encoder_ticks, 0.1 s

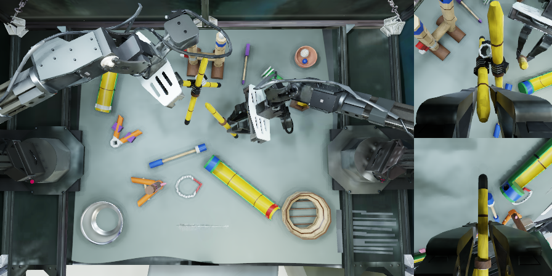R joints -31 1 35 55 42 116, 89 -67 107, -30 58 -76, -94 -5 33, 12. L joints 26 2 -7 -8 73 -10, 169 63 265, 4 -39 -92, -81 -55 20, 13. Camera 3 -2 854, 7 0 -100, 0 -100 0
1699,2061,2444,2668,2524,3363,12,2347,2070,1974,1956,2874,1934,13

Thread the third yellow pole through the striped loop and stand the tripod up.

1690,2077,2459,2681,2512,3412,0,2347,2070,1974,1956,2874,1934,0
